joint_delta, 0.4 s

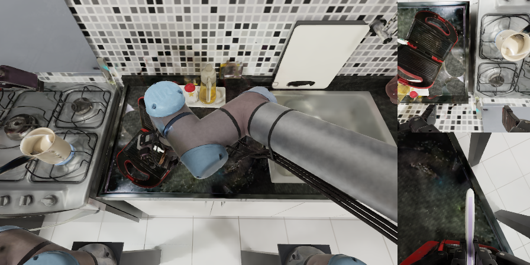R joints 126 -84 112 -117 -90 -26, 315 67 335, -1 0 -100, -89 46 1, 10. L joints 71 -127 112 -103 -82 -14, 370 386 614, 48 -2 -88, 3 100 0, 88. Camera 74 -4 948, 48 1 -87, 1 -100 -1

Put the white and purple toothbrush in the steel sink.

R436325563611499435490
